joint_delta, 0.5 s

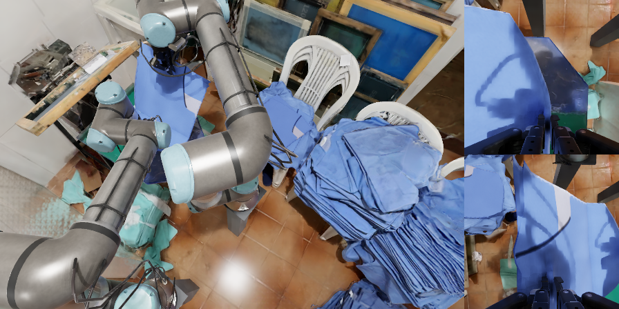R joints 57 -100 94 -83 -90 -34, 415 -370 366, 0 0 -100, -2 100 0, 9. L joints 32 -79 101 -113 -90 -65, 399 -143 174, 0 -1 -100, -13 99 -1, 9. Camera -167 22 1081, 26 -33 -91, -79 -61 0

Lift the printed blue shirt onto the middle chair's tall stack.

R499498492509500499491 L497505493503500496491
